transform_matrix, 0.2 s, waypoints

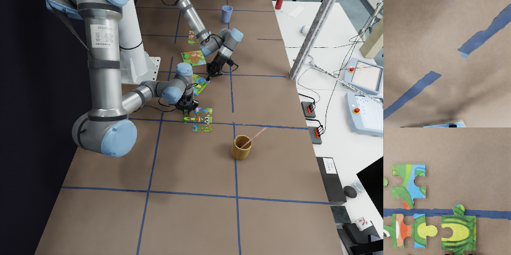R 332 -348 19, 0 0 -100, -100 0 0, 24. L 450 -77 19, -49 -43 -76, 66 -75 0, 0. Camera 408 -1134 1004, -3 57 -82, 100 5 0
right matrix: -0.005 -1.000 -0.004 0.332 -1.000 0.005 0.002 -0.348 -0.002 0.004 -1.000 0.019; gripper: 0.024
left matrix: 0.573 0.657 -0.490 0.450 0.496 -0.754 -0.430 -0.077 -0.652 0.004 -0.758 0.019; gripper: 0.000

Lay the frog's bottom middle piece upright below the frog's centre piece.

right matrix: -0.005 -1.000 -0.004 0.332 -1.000 0.005 0.002 -0.344 -0.002 0.004 -1.000 0.039; gripper: 0.027
left matrix: 0.571 0.658 -0.491 0.449 0.501 -0.753 -0.426 -0.074 -0.650 -0.003 -0.760 0.015
